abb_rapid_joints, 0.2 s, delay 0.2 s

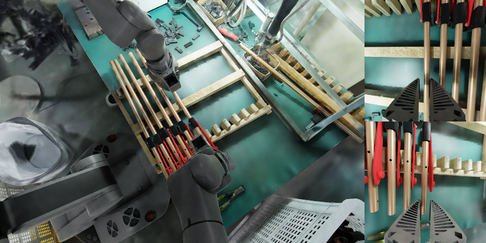R joints 61 -48 -133 -121 48 -53 17, 508 -208 67, 28 0 -96, 96 1 28, 25. L joints -55 37 124 -108 -52 55 -28, 513 143 68, 16 -1 -99, -99 0 -16, 26. Camera 353 -215 850, 15 25 -96, 86 -51 0
T_ROB_R: MoveAbsJ [60.6,-48.0,-133.3,-120.7,47.9,-52.6,17.4], vmax, fine, tool0;
T_ROB_R: g_MoveTo 24.9;
T_ROB_L: MoveAbsJ [-54.7,36.7,124.0,-108.3,-51.6,55.0,-27.9], vmax, fine, tool0;
T_ROB_L: g_MoveTo 26.4;

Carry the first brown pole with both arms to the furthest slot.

T_ROB_R: MoveAbsJ [59.5,-47.7,-132.6,-120.0,48.7,-53.0,16.9], vmax, fine, tool0;
T_ROB_R: g_MoveTo 19.4;
T_ROB_L: MoveAbsJ [-49.8,42.8,119.3,-120.4,-53.9,63.7,-10.1], vmax, fine, tool0;
T_ROB_L: g_MoveTo 21.4;
